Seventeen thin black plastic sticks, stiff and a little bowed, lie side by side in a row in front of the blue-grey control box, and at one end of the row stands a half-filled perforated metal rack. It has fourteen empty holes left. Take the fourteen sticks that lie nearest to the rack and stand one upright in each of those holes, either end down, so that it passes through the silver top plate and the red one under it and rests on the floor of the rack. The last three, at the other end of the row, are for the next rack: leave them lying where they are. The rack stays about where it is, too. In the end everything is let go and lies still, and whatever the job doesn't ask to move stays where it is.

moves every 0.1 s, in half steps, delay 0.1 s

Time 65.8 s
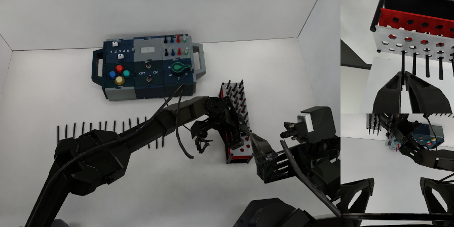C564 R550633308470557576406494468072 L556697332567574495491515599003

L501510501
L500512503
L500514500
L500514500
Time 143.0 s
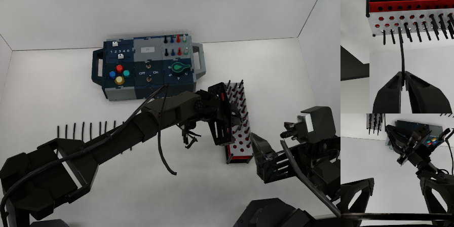C564 R550633308470557576406494468072 L548675333565575513494488599003

L520500506494496497498
L522506506494496497498
L522506506496496496498
L518502505496496496498
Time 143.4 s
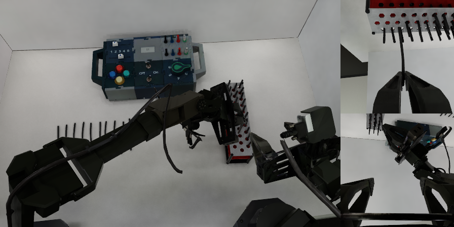C564 R550633308470557576406494468072 L550677333565575512492491599003

L513498505
L511494506
L510492504
L510494504
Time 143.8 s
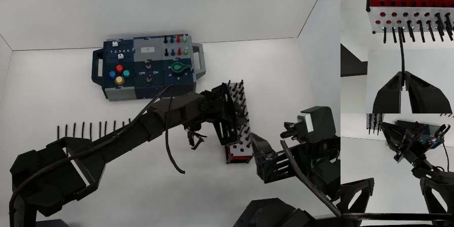C564 R550633308470557576406494468072 L550677333565575512491492599003

L510494504
L507494504
L504498502
hold
